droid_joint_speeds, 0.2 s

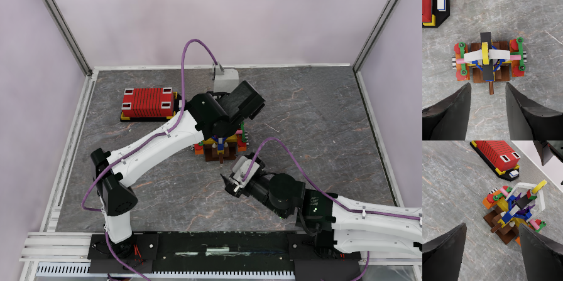R joints 74 51 32 10 26 -15, 164 -21 241, 67 73 -13, 73 -60 33, 60. L joints -57 106 112 -64 -42 -45, 309 -2 269, 78 2 -62, 1 -100 -2, 37. Camera -172 6 956, 50 3 -86, 1 -100 -3

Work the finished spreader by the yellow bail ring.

[0.00, 0.00, 0.00, 0.00, 0.00, 0.00, 0.28, 0.00, -0.01, -0.04, 0.02, 0.00, -0.01, 0.54]
